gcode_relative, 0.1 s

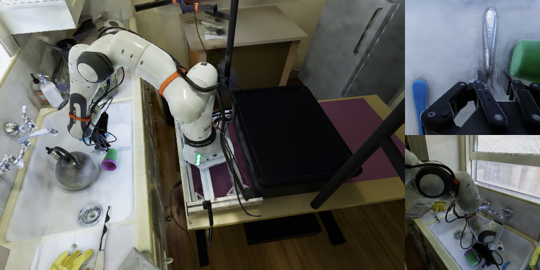R 473 -265 28, -29 3 -96, -3 100 4, 34. Camera 81 607 1058, -11 -64 -76, -99 17 0

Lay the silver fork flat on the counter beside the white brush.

G91 G1 X-0.5 Y0.1 Z-1.3 A0.0 B0.2 C0.1 S34.0
